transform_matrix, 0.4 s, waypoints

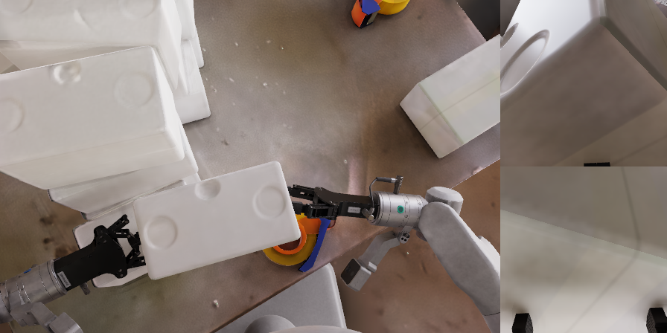R 288 -59 264, 25 95 18, -48 -3 87, 71. L 274 183 263, 29 -95 -15, -73 -11 -68, 0. Camera 190 29 997, 22 -4 -98, -19 -98 0
right matrix: -0.837 -0.484 0.255 0.288 0.309 -0.033 0.950 -0.059 -0.452 0.874 0.178 0.264; gripper: 0.071
left matrix: -0.624 -0.727 0.286 0.274 -0.302 -0.113 -0.947 0.183 0.721 -0.677 -0.149 0.263; gripper: 0.000

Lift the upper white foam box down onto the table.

right matrix: -0.837 -0.443 0.321 0.300 0.379 -0.047 0.924 -0.133 -0.394 0.895 0.207 0.269
left matrix: -0.538 -0.818 0.201 0.284 -0.202 -0.106 -0.974 0.097 0.818 -0.565 -0.108 0.272
